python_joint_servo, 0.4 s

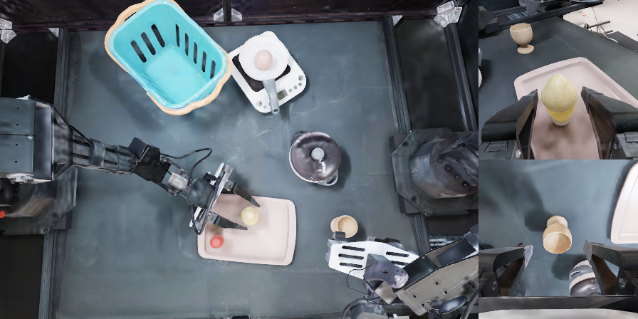R joints 38 -2 32 -10 69 -35, -139 -233 96, 24 -4 -97, 19 98 1, 63. L joints 5 33 39 37 -65 -9, -82 -26 48, -49 -85 -19, -86 50 -3, 50. Camera -94 4 739, 20 -2 -98, -4 -100 1
right.servo_j([0.667, -0.028, 0.556, -0.180, 1.210, -0.606])
right.gripper.move(0.063)
left.servo_j([0.079, 0.576, 0.685, 0.648, -1.136, -0.165])
left.gripper.move(0.050)

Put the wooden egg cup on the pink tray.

right.servo_j([0.623, 0.005, 0.614, -0.175, 1.145, -0.566])
right.gripper.move(0.064)
left.servo_j([0.118, 0.463, 0.776, 0.701, -1.127, -0.195])
left.gripper.move(0.063)
